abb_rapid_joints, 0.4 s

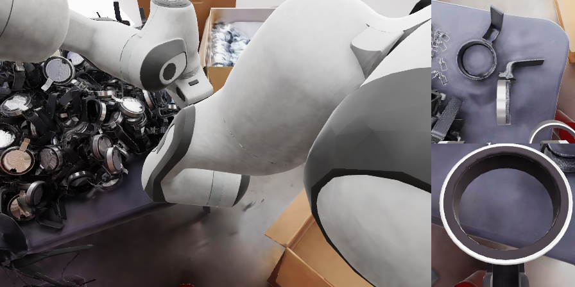R joints 48 22 -3 -138 45 169 6, 393 27 72, 7 24 -97, 65 -75 -14, 20. L joints -3 18 -22 -119 9 135 69, 531 60 190, 0 0 -100, -82 -57 0, 45. Camera 32 -32 696, 62 2 -78, 2 -100 -1
T_ROB_R: MoveAbsJ [47.5,21.5,-3.4,-137.8,44.7,168.6,6.0], vmax, fine, tool0;
T_ROB_R: g_MoveTo 20.3;
T_ROB_L: MoveAbsJ [-3.0,17.7,-22.4,-118.9,9.4,134.9,69.3], vmax, fine, tool0;
T_ROB_L: g_MoveTo 44.8;

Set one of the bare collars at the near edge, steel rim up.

T_ROB_R: MoveAbsJ [61.9,30.7,-14.1,-131.7,36.5,172.2,22.2], vmax, fine, tool0;
T_ROB_R: g_MoveTo 13.9;
T_ROB_L: MoveAbsJ [-3.1,17.8,-22.3,-118.9,9.4,134.9,68.8], vmax, fine, tool0;
